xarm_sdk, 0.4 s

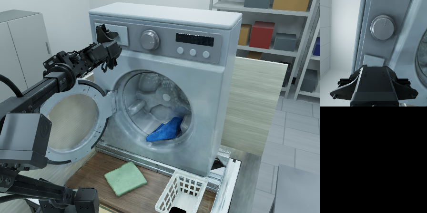R 292 83 426, 99 14 1, 4 -23 -97, 28. Camera -198 -285 613, 76 38 -53, 45 -89 0
arm.set_servo_cartesian([292.5, 82.8, 425.6, -89.2, -13.3, -82.4])
arm.set_gripper_position(428)

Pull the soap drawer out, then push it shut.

arm.set_servo_cartesian([302.9, 116.1, 425.3, -89.9, -4.0, -80.8])
